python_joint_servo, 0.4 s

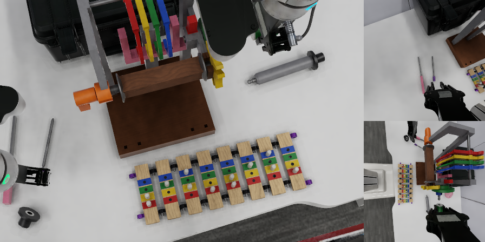R joints 59 108 -100 -84 34 109 319, 403 -124 249, 25 -4 -97, 97 0 25, 20. L joints -36 -86 136 74 124 56 163, 348 251 59, 17 -7 -98, -36 -93 0, 28. Camera 110 69 822, 32 -9 -94, -27 -96 0
right.servo_j([1.030, 1.878, -1.738, -1.467, 0.591, 1.906, 5.560])
right.gripper.move(0.020)
left.servo_j([-0.628, -1.506, 2.381, 1.290, 2.160, 0.985, 2.842])
left.gripper.move(0.028)

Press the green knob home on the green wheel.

right.servo_j([1.047, 1.886, -1.741, -1.456, 0.589, 1.904, 5.570])
right.gripper.move(0.007)
left.gripper.move(0.029)
